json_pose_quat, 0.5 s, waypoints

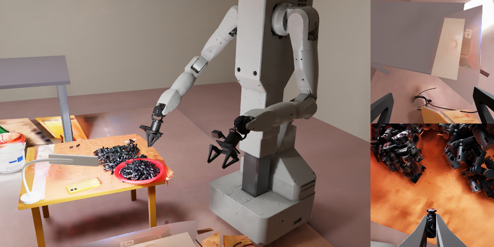R 519 -395 61, 42 6 -91, 13 -99 -1, 10. L 589 293 237, 77 9 -63, 1 -99 -13, 89. Base. Camera 1453 1257 885, -55 -76 -34, -81 59 0
{"right": {"position": [0.519, -0.395, 0.061], "rotation": [0.017, -0.974, -0.064, -0.216], "gripper": 0.010}, "left": {"position": [0.589, 0.293, 0.237], "rotation": [0.062, -0.902, 0.026, -0.427], "gripper": 0.089}, "base": [0.000, 0.000, 0.000]}

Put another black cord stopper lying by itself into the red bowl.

{"right": {"position": [0.524, -0.400, 0.080], "rotation": [0.014, -0.973, -0.066, -0.222], "gripper": 0.002}}
